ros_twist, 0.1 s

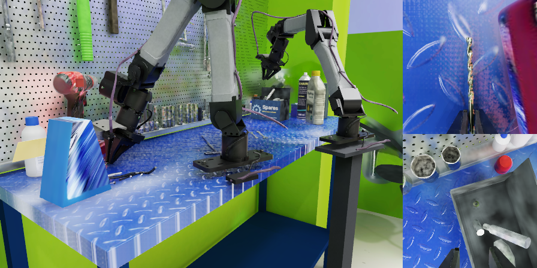R 518 -367 206, 52 -2 -86, 1 -100 3, 20. L 217 465 18, 9 44 -90, 83 47 31, 5. Camera -555 672 241, 83 -52 -21, -53 -85 -1

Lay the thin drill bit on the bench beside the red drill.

right_twist: {linear: {x: 0.000, y: 0.000, z: 0.000}, angular: {x: 0.00, y: 0.00, z: 0.00}}
right_gripper: {position: 0.019}
left_twist: {linear: {x: 0.008, y: 0.004, z: 0.013}, angular: {x: 0.00, y: 0.00, z: 0.00}}
left_gripper: {position: 0.017}
